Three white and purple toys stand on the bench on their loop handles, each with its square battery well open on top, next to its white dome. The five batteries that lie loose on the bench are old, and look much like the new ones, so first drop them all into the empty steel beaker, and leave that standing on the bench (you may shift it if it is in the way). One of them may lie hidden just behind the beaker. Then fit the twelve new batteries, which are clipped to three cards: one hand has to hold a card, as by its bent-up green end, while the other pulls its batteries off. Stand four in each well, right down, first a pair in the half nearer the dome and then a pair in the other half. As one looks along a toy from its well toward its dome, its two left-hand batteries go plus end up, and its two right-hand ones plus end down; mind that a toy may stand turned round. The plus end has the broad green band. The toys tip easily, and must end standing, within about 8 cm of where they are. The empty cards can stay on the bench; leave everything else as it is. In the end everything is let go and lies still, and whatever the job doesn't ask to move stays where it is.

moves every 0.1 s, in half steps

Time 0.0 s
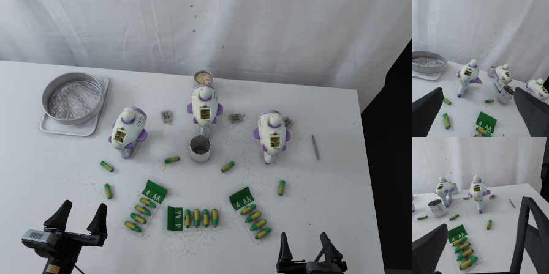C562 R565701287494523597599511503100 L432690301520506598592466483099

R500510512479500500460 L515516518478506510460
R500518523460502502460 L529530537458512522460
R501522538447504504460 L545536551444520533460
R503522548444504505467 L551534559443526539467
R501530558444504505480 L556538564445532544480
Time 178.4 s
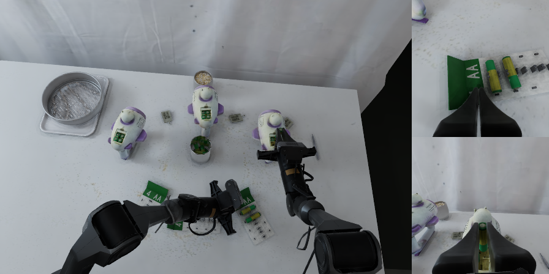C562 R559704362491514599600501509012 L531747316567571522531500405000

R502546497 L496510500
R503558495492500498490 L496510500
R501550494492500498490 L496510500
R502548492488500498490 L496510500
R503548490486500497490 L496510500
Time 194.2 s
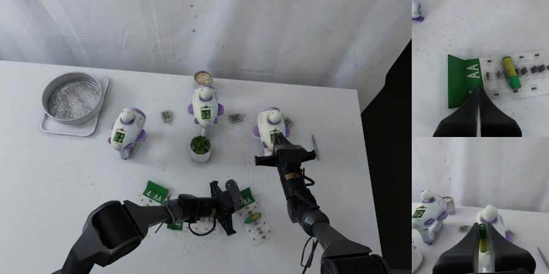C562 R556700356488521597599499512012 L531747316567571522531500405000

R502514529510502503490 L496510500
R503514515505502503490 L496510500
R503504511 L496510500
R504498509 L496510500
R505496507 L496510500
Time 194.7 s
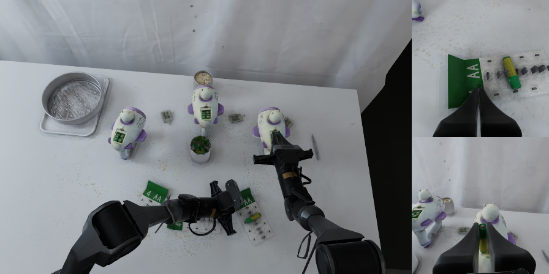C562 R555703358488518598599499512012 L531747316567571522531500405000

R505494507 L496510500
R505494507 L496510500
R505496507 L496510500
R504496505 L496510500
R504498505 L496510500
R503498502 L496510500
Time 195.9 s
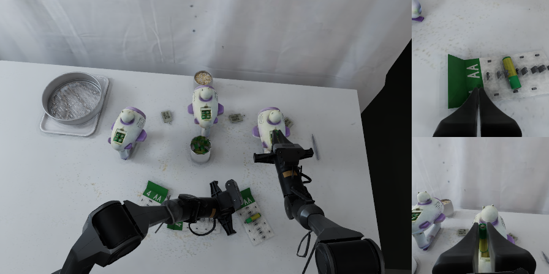C562 R556702359489517598599500511012 L531747316567571521531500405000

R501520498 L496510500
R502524497 L496510500
R499526495 L495510501
R498530492 L496510500
R499542495 L496510500
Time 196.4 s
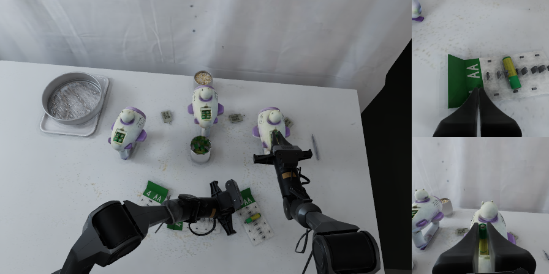C562 R556706360489516598599500511012 L531747316567571521531500405000

R498550499 L495510501
R497540498 L496510500
R496524495 L496510500
R497512494 L495510501
R497508494 L495510501
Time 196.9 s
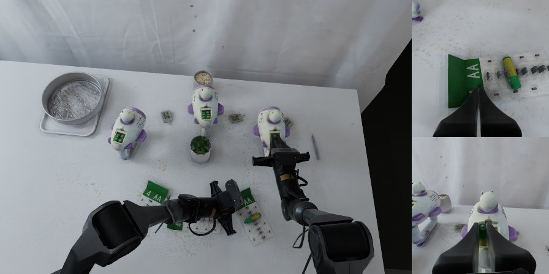C562 R556711360489516598599500511012 L531747316567571521531500405000

R497508494 L495510501
R497508494 L495510501
R497508494 L495510501
R496506495 L495510501
R498506496 L495510501
R499506497 L495510501
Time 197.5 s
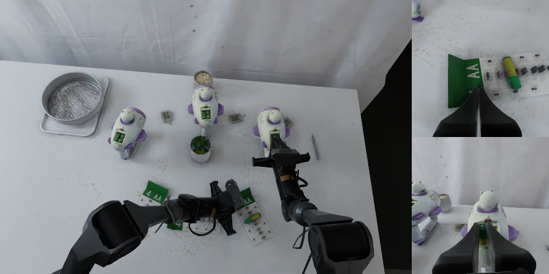C562 R556711360489517598599500511012 L531747316567571521531500405000

R499504497 L495510501
L495510501
L495510501
L495510501
L495510501
R500502500500500500514 L495510501
R500500500500500500511 L495510501
R500500500500500500507 L495510501
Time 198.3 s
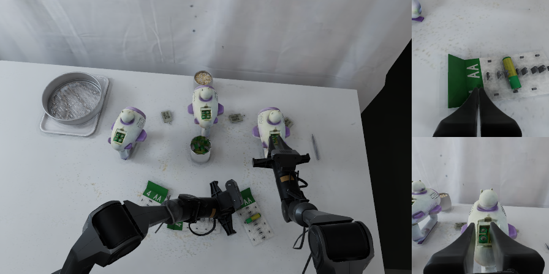C562 R556712359489517598599500511023 L531747316567571521531500405000

L495510501
L495510501
L495510501
R500484479496500502500 L495510501
R501468454492500507500 L495510501
R493482424473506524500 L495510501
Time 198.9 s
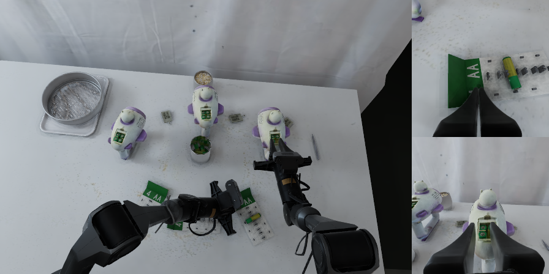C562 R557709355489520597599503510023 L531747316567571521531500405000

R486502407456510537500 L495510501
R482528407444514546500 L495510501
R483540412439518550500 L495510501
R484544419439522550500 L495510501
R484546424437526549500 L495510501
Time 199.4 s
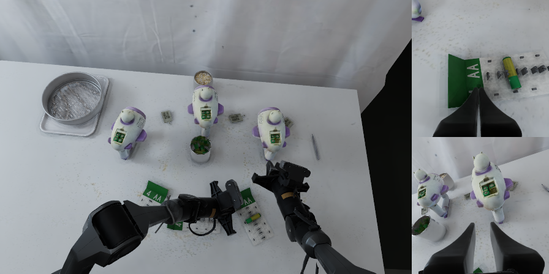C562 R553714337489552584594534491023 L531747316567571521531500405000

R483546428437530545500 L495510501
R482542435437532542500 L495510501
R482534443439534539500 L495510501
R481532445438536536500 L495508501
R482534446436538530500 L495510501
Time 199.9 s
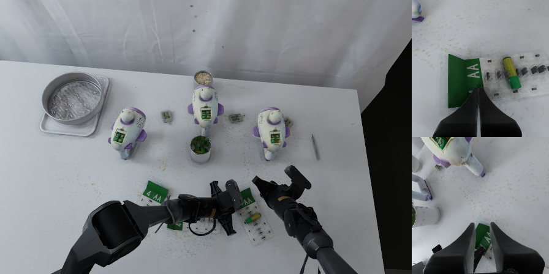C562 R550724323487582556574546451023 L531747316567571521531500405000

R482538446435534525500 L495510501
R482546446431534520500 L496508500
R483548444430536518500 L495510501
R486554448428536514500 L495510501
R487558451426536508500 L496508500
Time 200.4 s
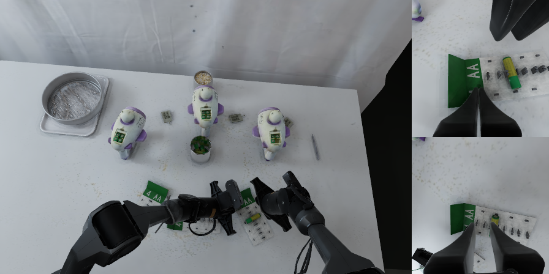C562 R547735312485598515554521418023 L531747316567571521531500405000

R493562464441528506500 L495510501
R496562475457522503500 L495510501
R500554488476512502500 L496508500
R499544497488506500500 L495510501
R501524503 L495510501
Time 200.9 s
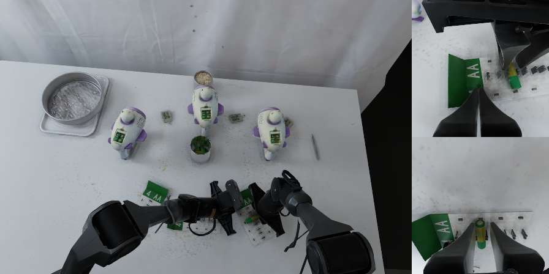C562 R546746307485599492544500410023 L531747315567571521531500405000

R500508507 L495508501
R500502507 L495508501
R500500504 L495510501
R500500504 L495510501
R500500504 L495510501
R500500504 L495510501
R500500504 L495510501
L495510501
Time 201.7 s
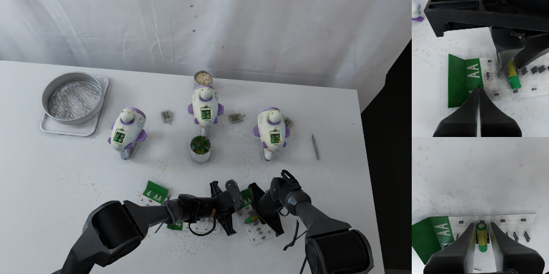C562 R546747308485599493544500410023 L531747315567571521531500405000

L495510501
L495510501
L495508501
L495508501
R502500501500500500478 L495510501
R502500501500500500478 L495510501
R500500500500500500489 L496510500
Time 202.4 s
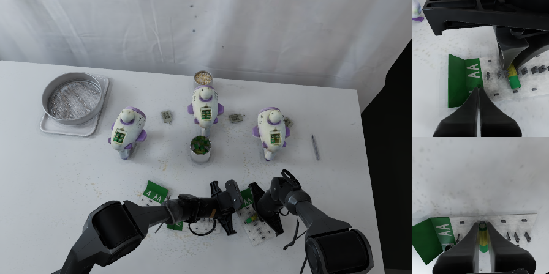C562 R546747308484599493543500410012 L531747315567571521531500405000

R500500500500500500489 L495510501
R500500500500500500489 L495510501
R500474500 L495510501
R501450498 L495510501
R506426513523488500490 L495510501
R513412526546476496490 L495510501
R519418536562464492490 L495508501
R525432537567456488490 L495510501
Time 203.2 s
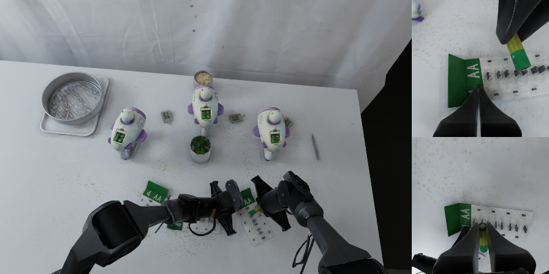C562 R547733313484598515553521418012 L531747315567571521531500405000

R525440542566452480490 L495510501
R525442544567452476490 L495510501
R526444547568452470490 L495510501
R526444547566452466490 L495510501
R527442550564454461490 L495510501
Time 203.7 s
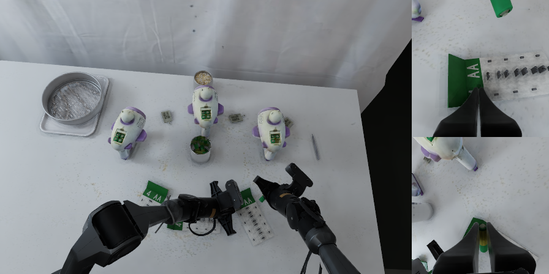C562 R552722323489584553580540454012 L531747315567571521531500405000

R527440550563454458490 L495510501
R526438552564456453490 L495510501
R527436554563458451490 L495510501
R526430559563464446490 L495510501
R527424562562466443490 L495508501
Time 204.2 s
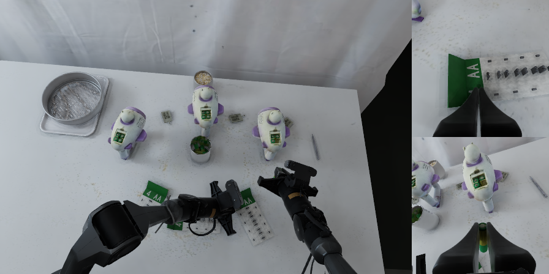C562 R558710335492558581597522494012 L531747315567571521531500405000

R527428557552476449490 L495510501
R525436549543484460490 L495510501
R514460529527488474490 L495508501
R503474515515492486490 L495510501
R496482507508494493490 L495510501
